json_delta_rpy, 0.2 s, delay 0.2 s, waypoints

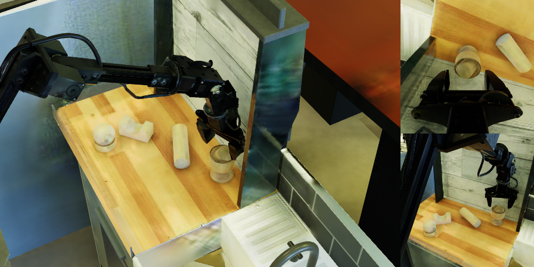R 449 14 86, 20 7 -98, -37 93 -1, 56. Camera 74 -632 869, 32 62 -71, 89 -45 0

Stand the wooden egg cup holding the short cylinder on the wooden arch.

{"arm": {"position": {"x": -0.4, "y": 0.7, "z": -12.7}, "rotation": {"roll": -0.1, "pitch": 0.1, "yaw": -0.3}}}
